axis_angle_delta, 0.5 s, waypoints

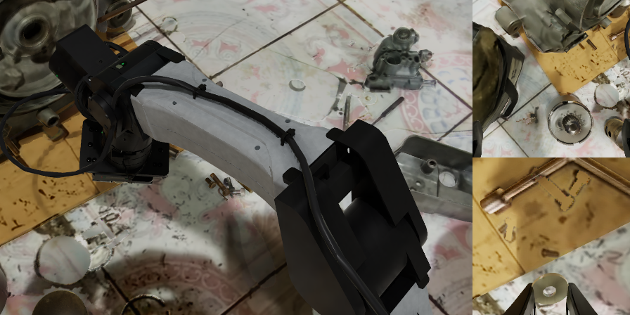R 367 83 48, 15 18 -97, 2 -98 -18, 24. L 275 316 299, 44 -4 -90, -2 -100 3, 98. Camera -9 -5 714, 51 -8 -85, -4 -100 7

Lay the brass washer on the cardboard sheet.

right position: 1.4 3.6 -0.9; rotation: 0.63 -0.70 -0.33 2.0; gripper: 2.0
left position: 0.0 0.0 0.0
